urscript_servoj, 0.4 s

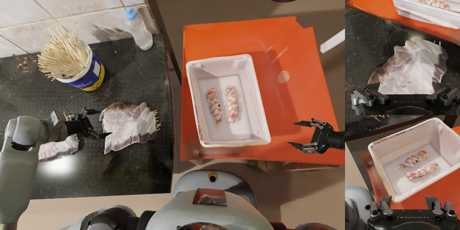R joints -154 19 110 129 40 -25 -56, 289 -266 164, 27 57 -78, 93 -37 5, 65. L joints 151 -24 -109 -111 -34 25 66, 325 420 142, 33 -44 -84, -82 -57 -3, 102. Camera 137 -8 973, 25 18 -95, 5 -98 -17
servoj([-2.6934, 0.3332, 1.9236, 2.2516, 0.7059, -0.4287, -0.9852]) # right
rq_move(91) # right
servoj([2.6416, -0.4249, -1.9050, -1.9298, -0.5867, 0.4378, 1.1560]) # left
rq_move(0) # left

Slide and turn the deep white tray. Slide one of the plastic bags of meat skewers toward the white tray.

servoj([-2.7313, -0.1476, 1.8890, 2.2306, 0.6447, -0.5308, -0.9860]) # right
rq_move(93) # right
servoj([2.6816, -0.2019, -1.8681, -1.9968, -0.5279, 0.5489, 1.1129]) # left
